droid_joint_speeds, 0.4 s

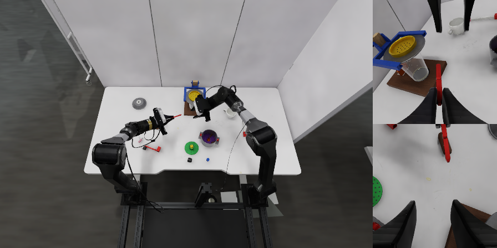R joints 26 120 -102 37 65 -99, 378 7 180, -2 63 -78, 93 30 22, 35. L joints -4 92 -40 78 -48 -21, 351 130 170, 52 -76 -40, -85 -39 -35, 5. Camera -151 46 1043, 47 0 -88, 2 -100 1

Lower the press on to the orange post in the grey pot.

[0.31, 0.01, 0.14, -0.43, 0.04, 1.66, 0.64, 0.19, -0.13, 0.06, 0.23, -0.06, -0.12, 0.97]
